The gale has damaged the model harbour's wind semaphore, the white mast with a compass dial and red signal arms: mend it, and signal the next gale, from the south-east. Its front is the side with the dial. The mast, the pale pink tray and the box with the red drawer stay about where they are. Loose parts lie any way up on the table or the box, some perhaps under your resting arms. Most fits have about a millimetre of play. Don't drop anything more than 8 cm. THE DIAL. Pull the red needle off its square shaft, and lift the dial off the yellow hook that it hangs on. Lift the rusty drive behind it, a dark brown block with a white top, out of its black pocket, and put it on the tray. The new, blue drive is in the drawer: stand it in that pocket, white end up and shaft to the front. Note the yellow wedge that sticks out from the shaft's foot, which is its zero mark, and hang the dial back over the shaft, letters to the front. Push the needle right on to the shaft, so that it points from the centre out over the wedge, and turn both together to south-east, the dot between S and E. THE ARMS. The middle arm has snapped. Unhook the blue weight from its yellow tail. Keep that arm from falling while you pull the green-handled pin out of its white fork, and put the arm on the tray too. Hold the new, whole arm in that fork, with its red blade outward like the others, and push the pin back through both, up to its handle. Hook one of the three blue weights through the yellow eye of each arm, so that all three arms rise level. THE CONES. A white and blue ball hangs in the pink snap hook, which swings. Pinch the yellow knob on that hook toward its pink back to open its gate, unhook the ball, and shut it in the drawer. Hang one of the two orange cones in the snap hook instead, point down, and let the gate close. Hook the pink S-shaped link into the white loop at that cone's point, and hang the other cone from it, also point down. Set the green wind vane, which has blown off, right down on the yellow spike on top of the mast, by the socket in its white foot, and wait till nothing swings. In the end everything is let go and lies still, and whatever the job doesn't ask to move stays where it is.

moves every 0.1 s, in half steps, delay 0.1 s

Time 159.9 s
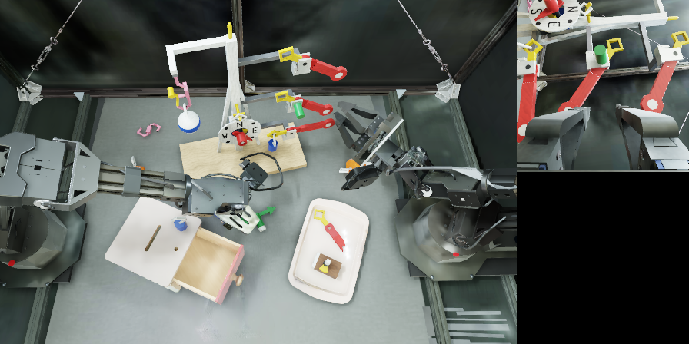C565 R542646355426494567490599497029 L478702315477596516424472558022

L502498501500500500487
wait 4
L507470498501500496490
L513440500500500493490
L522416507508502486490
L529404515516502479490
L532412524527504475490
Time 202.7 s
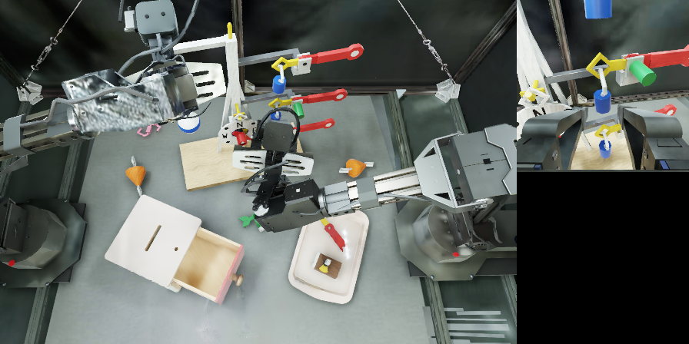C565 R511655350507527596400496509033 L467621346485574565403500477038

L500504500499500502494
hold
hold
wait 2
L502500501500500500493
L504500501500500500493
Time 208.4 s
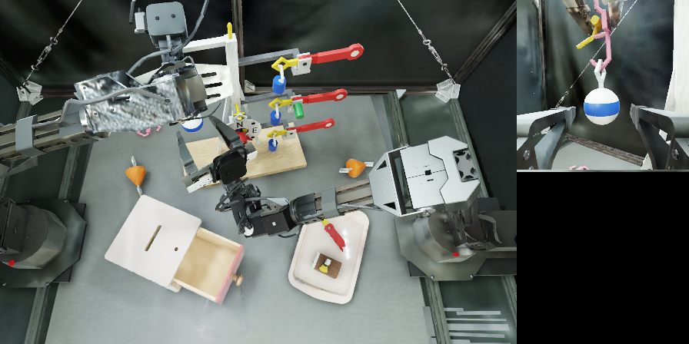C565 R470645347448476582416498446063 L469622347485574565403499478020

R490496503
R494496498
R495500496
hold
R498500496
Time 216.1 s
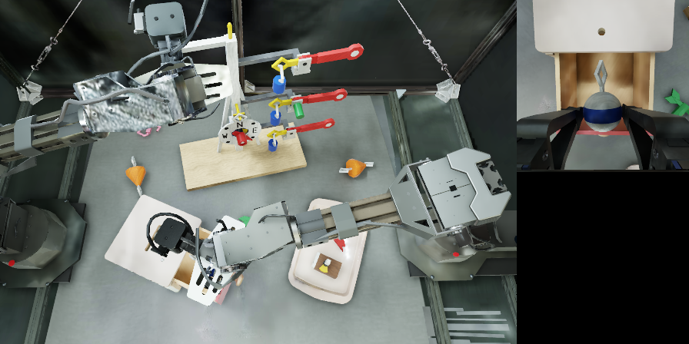C565 R481682282480598506460498408043 L469622347485574565403500477020

R487584510
R490568507
R488552506
R493536502
R496522502
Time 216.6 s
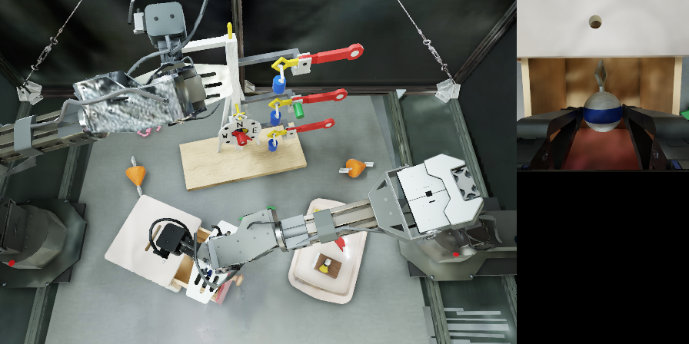C565 R479694283481598507460499408043 L469622347485574565403500477020

R494510501
R496508502
R496510502
R496508502
R496506502
R496502499
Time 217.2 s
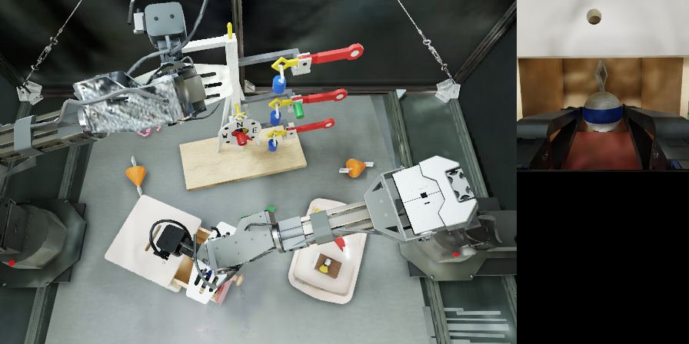C565 R478695283481598507460499408043 L469622347485574565403500477020

hold
hold
hold
hold
R500500500499500502514
R500500500499500502506
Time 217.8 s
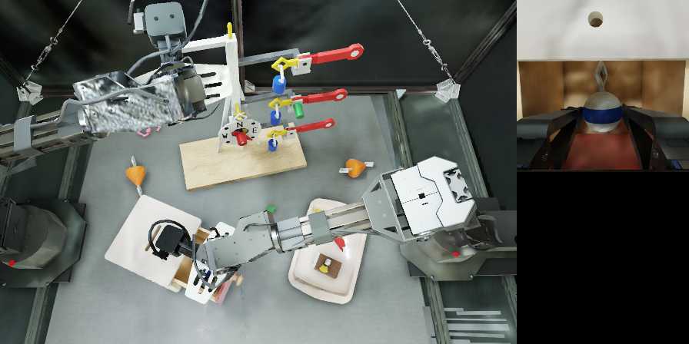C565 R478695283481598507460499408045 L469622347485574565403500478020

hold
R504500498
R506500499
hold
hold
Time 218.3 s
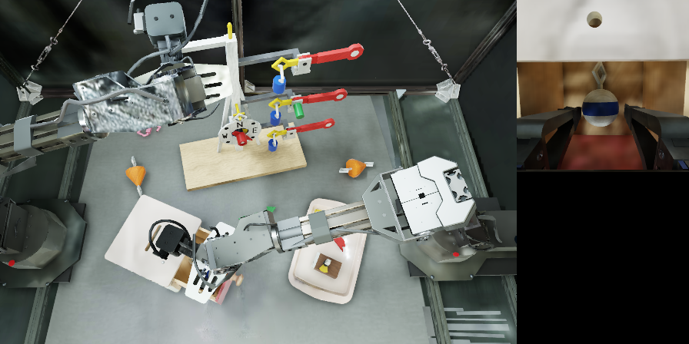C565 R478696283481598507460498408048 L469622347485574565403500478020

R495480496499500504500
R489464492498500509500
R497444490500500507500
R504430491
R507420490
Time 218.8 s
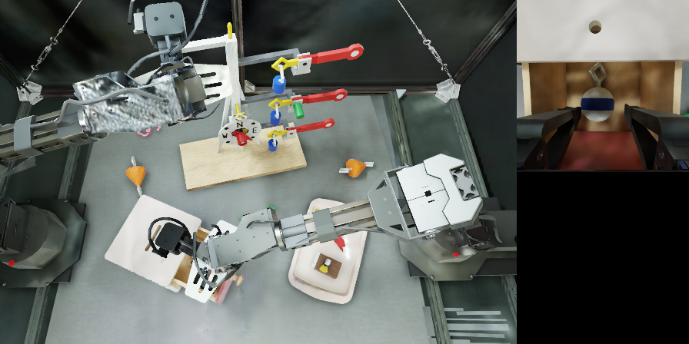C565 R478690283479598507460498409048 L469622347485574565403500478020

R508420486
R515422484
R521422483500498500500
R521434483502504507460
R519446482508510513460
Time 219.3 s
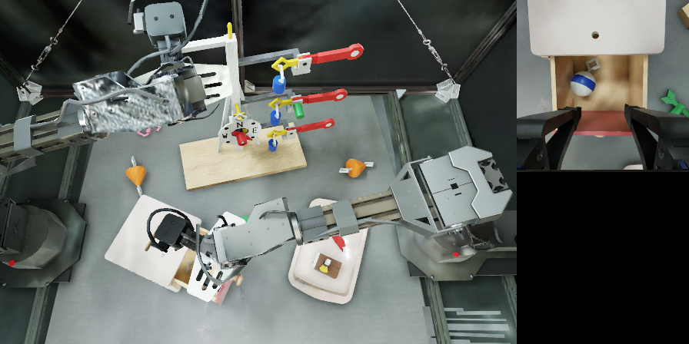C565 R482675282479597508459498409034 L469622347485574565403500478020

R526470479517516528466
R534488478524518538485
R538500473524506548500
R539506475524496551500
R534510478520486543500
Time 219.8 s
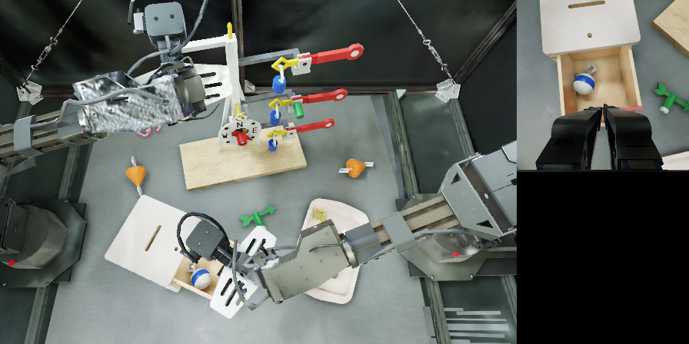C565 R489671279453585524449497414000 L469622347485574565403500478020

R529514482519480535500
R520534487514480521500
R513552492512484511500
R506564499508490503500
R500572500506494499500
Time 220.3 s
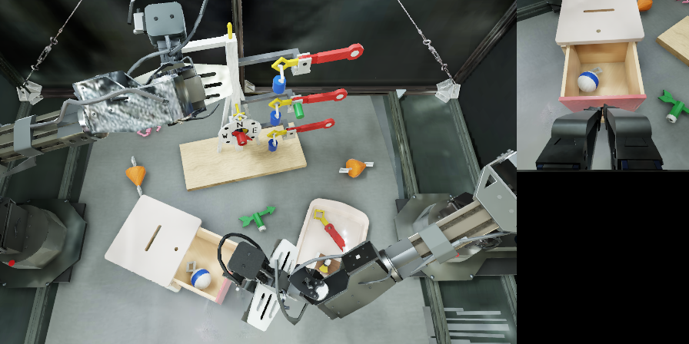C565 R493677277437573525459496409000 L469622347485574565403500478020

R501556498505498496500
R503534500505500496500
R503520500
R502518497
R504518498
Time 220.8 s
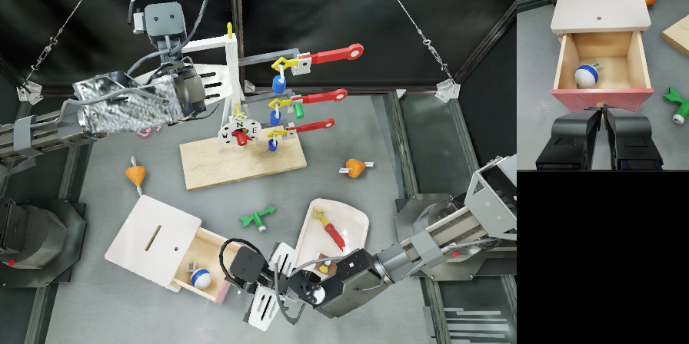C565 R493682277436573525460497408000 L469622347485574565403500477020

R504516498
R504514498
R502508497
R501504498
hold
